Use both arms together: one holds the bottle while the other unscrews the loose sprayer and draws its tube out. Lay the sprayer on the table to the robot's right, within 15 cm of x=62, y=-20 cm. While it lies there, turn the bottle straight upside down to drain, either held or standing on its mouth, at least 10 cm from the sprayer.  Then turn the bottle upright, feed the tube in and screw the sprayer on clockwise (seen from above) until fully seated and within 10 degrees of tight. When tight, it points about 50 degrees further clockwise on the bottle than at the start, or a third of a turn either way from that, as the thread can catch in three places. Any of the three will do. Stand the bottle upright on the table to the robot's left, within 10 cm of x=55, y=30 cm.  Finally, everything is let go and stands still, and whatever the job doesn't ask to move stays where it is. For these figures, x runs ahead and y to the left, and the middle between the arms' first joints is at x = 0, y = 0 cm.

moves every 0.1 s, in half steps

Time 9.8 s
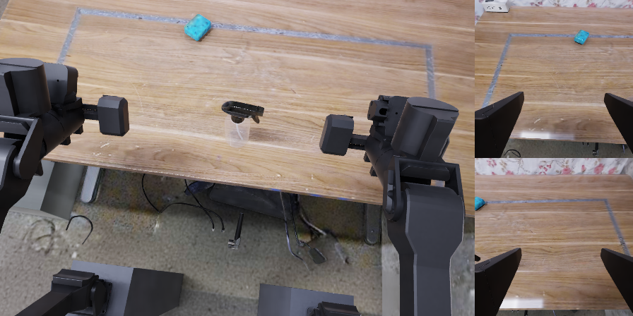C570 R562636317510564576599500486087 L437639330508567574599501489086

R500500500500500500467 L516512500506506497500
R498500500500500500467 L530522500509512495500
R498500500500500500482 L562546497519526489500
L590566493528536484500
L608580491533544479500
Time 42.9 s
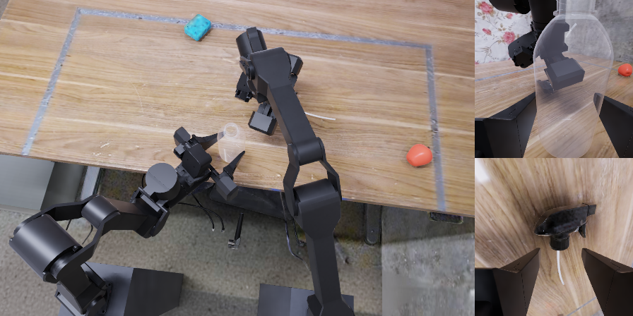C570 R533688355536590525537461584045 L503676323574506567567500426055

R509522505499498504500
R513530508497496506500
R513532508497496508500
R513530508497498506500
R509528507
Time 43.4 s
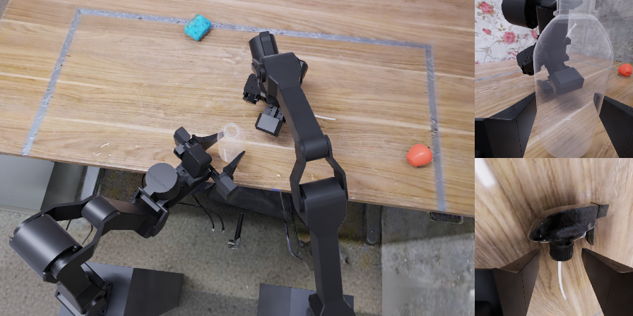C570 R536696357531592524538465586045 L503676323574506567567500426055

R507524507499500504500
R507522507497498505500
R505520505
R505514505
R503510504
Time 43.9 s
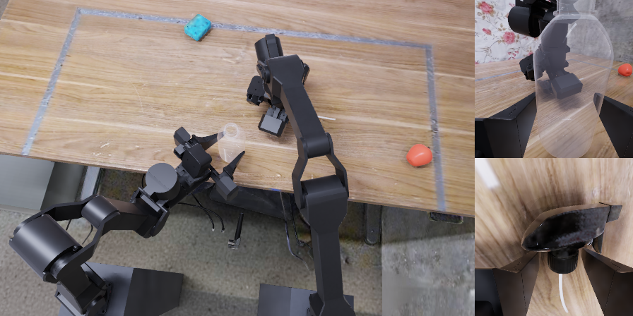C570 R538700358529593522538467587045 L503676323574506567567500426055

R500504502
R500504500
R500502500498500502460
R498504500498500502460
R498500500500500500471
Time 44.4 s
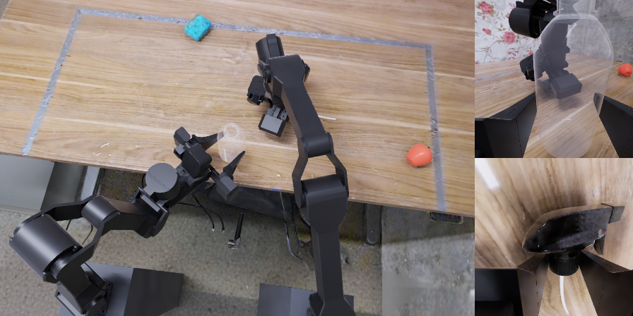C570 R538700358528593522538468587028 L503676323574506567567500426055

R498500500500500500473
R500502500500500500473
R500502502500500500473
hold
hold
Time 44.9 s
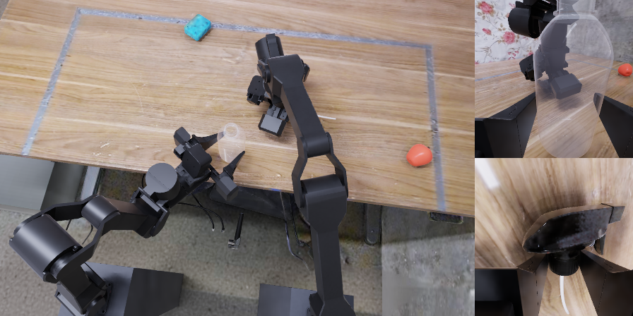C570 R538700359529593522538468587028 L503676323574506567567500426055

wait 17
R500494498
R501490496
R497470496504500501490
R500448498508500501490
R494426497517502508490
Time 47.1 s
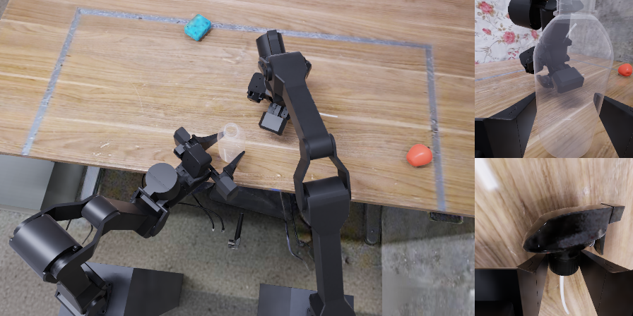C570 R538694358528593525538465586028 L503676323574506567567500426055

R491414495524506513490
R473398484536510523490
R464384473543514532490 L500500500500502502490
R452380458547516546490
R449378451550518552490
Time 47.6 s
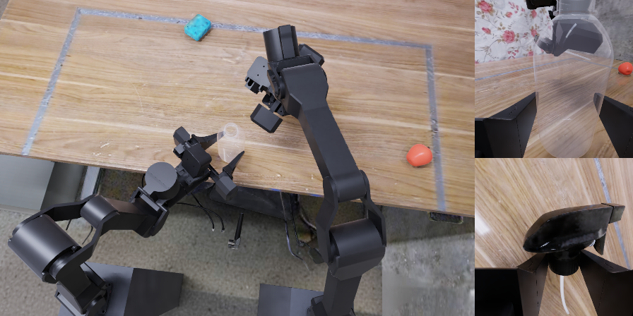C570 R530668352508585553558453566028 L502676323574507566567500425055

R444380445548514556490
R444378447547510558490
R444378445543504561490
R446376445541502561490
R444376445537496561490
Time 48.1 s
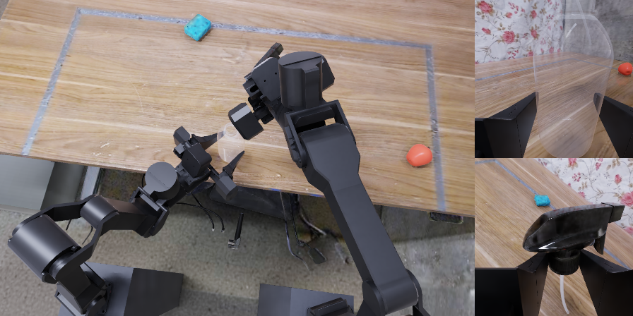C570 R516638339476555580584469546028 L503676323574507566567500425055

R446376445535492560490
R446398443530486554490
R445416439525482549490
R443454437517480538490
R443476437512478531490
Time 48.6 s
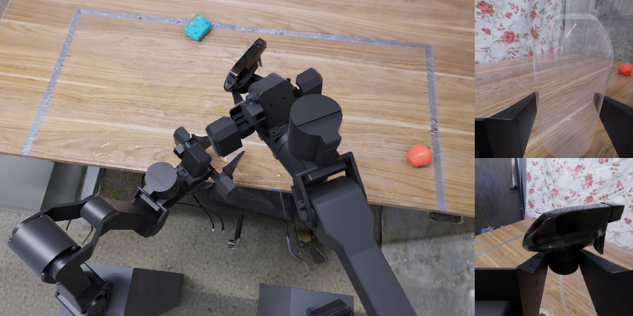C570 R502618325449521583585496553028 L503676323574507566567500425055

R457496452506484515490
R471504466503488506490
R488504484
R497500494
R502494498
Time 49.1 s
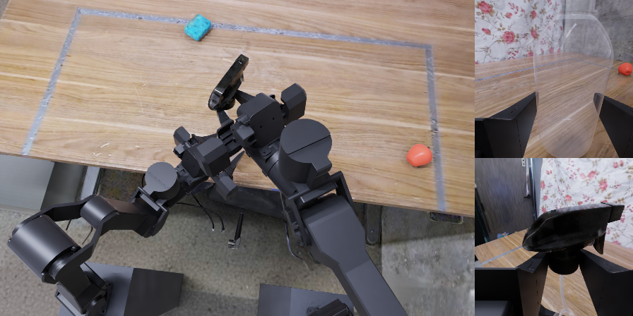C570 R496619319442518580581499559028 L503676323574507566567500425055

R502494498
R502496500
R502496498
R500496498
R500496498
R502492498
R502494500
R502496498
R502496498
hold
R502494500
R500494500
R500500498
R500506498
R500516500500502502490
R503524504
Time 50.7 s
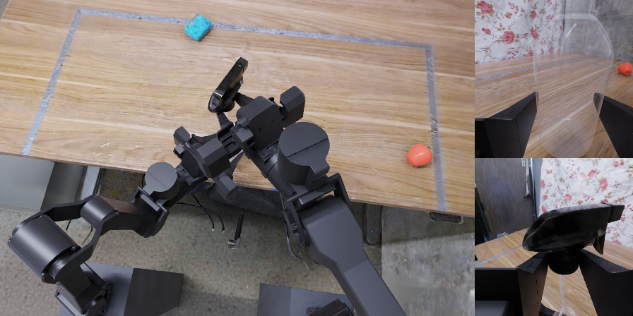C570 R496622319442517580581499559028 L503676323574507566566500425055

R505542509
R508554513
R508564513
R508568511
R507570507
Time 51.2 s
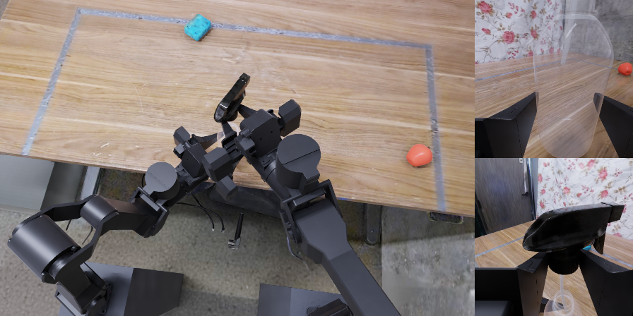C570 R498637322443517580581500558028 L503676323574507566566500425055

R505570505
R504560501
R502554500
R500536498
R500526500
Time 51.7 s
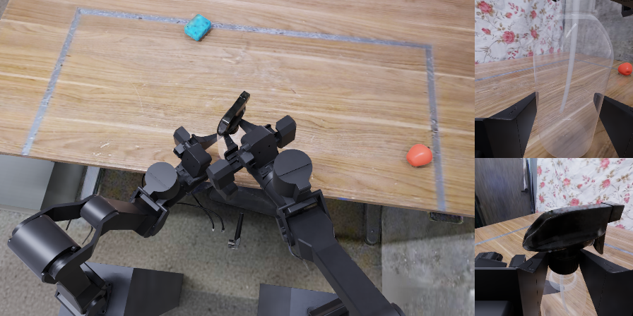C570 R498651322443517580581500558028 L503676323574507566566500425055

R500512500
R502508500
hold
hold
R500496500502500500517
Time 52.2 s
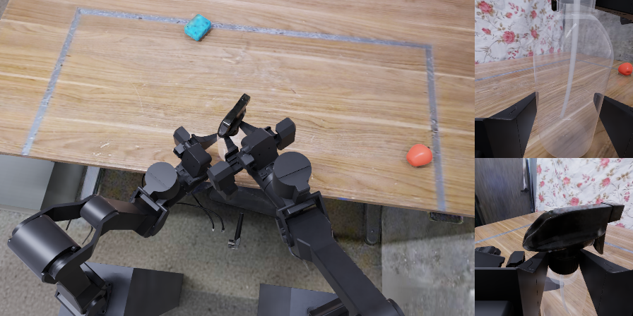C570 R499653322443517580581500558028 L503676323574507566567500425055

R500496500502500500517
R500498500500500500516
hold
hold
hold
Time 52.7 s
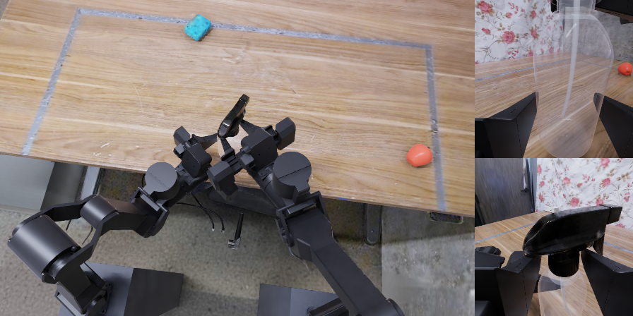C570 R499653322443517580581499558043 L503676323575507566566500425055

hold
hold
hold
hold
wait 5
R505498493
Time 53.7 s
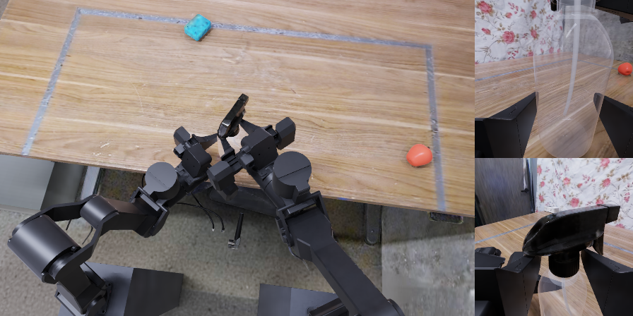C570 R498653322443517580581499558043 L503676323575507566566500425055

R510496486
R521494475
R527496464
R527494462494500497500 L502500498
R522492467487500494500 L503502495502502502490
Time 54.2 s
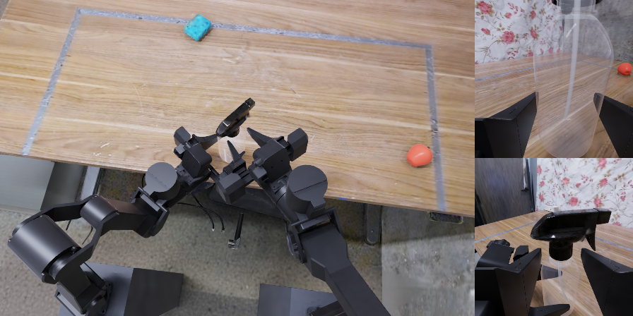C570 R504650315443520580581500558043 L503676322575507566566500425055

R517492475479500483500 L505506495505504503490
R514488482478500475500 L505512493505504505490
R514486482488492455500 L509512491505506505490
R514490482496484440500 L509512489505506505490
R513490480502474431505 L509512491505506505490
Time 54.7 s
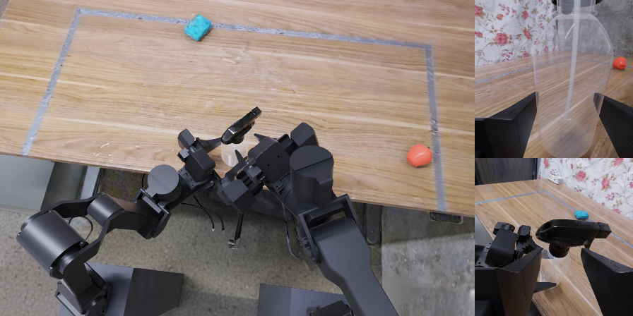C570 R508647310450547573573479564044 L505678320577507563563506422055

R513490480502468431505 L507512491507506505490
R514492482500460429505 L511514490505508505490
R512494482500454427500 L509514491505506505490
R509498489498450432500 L510512488505506505490
R507504495497448436500 L509510489506506503490
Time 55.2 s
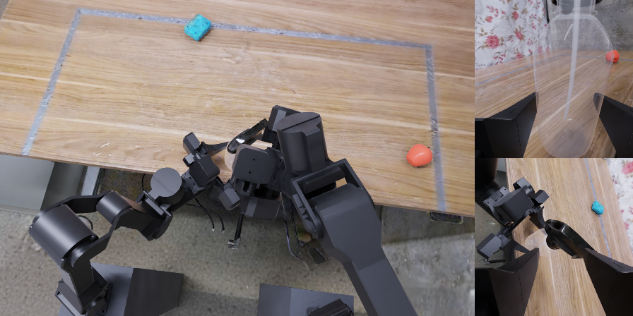C570 R510645306462574556521448583048 L507681318581507559558512419055

R506506499494444440500 L507510491507506505490
R504508501492442443500 L509512491505506505490
R504508501490438447505 L509512491505506505490
R506512499489434449505 L509512491505506505490
R504510499486434456500 L509510491505506503490
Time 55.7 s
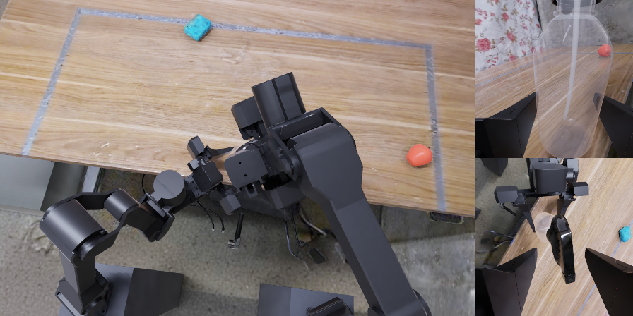C570 R511647306477592532453461579052 L509684315583508554552518417055

R504514501484436460500 L507510493505506503490
R502510502488452471500 L505508493505504503490
R502508502491466481500 L504504497
R500504500495486493500 L502502500
hold
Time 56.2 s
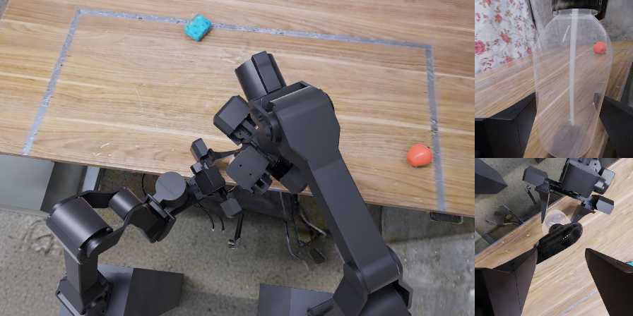C570 R512649306487597519424478562052 L510685314585508552550521416055

hold
hold
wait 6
R502504500498510500500
R500504500496520503500
R498508502493542507500
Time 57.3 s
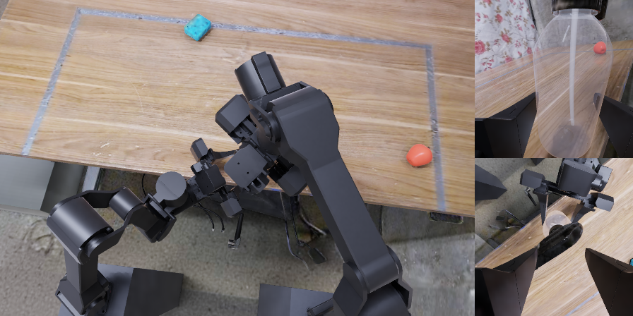C570 R512650306487597518432478570052 L510685314585509552550521416055

R496510503491558511500
R496512501490570514500
R496512501490572516500
R498510502490574514500
R496512503490574514500
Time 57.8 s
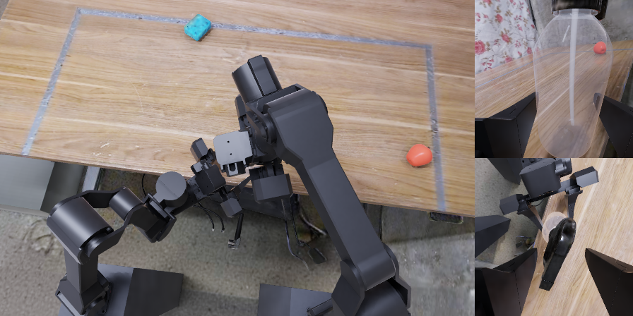C570 R511653307487598518486480597052 L510685314585509552550521416055

R496516503491562511500
R496522503493548509500
R497528505497526505495
R495532507501512504495
R495528505500502502495
